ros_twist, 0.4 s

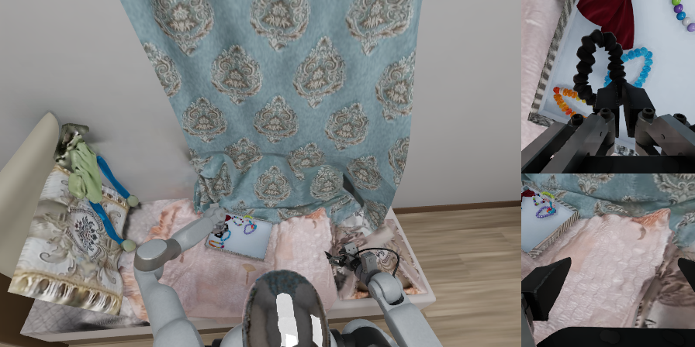R 413 -315 275, 77 25 -58, 30 -95 -2, 98. L 633 209 74, 27 -1 -96, 8 -100 3, 8. Camera -69 42 1345, 66 -4 -75, -7 -100 0

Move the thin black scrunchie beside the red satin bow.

right_twist: {linear: {x: 0.000, y: 0.000, z: 0.000}, angular: {x: 0.00, y: 0.00, z: 0.00}}
right_gripper: {position: 0.098}
left_twist: {linear: {x: 0.007, y: 0.036, z: 0.001}, angular: {x: 0.00, y: 0.01, z: -0.01}}
left_gripper: {position: 0.001}
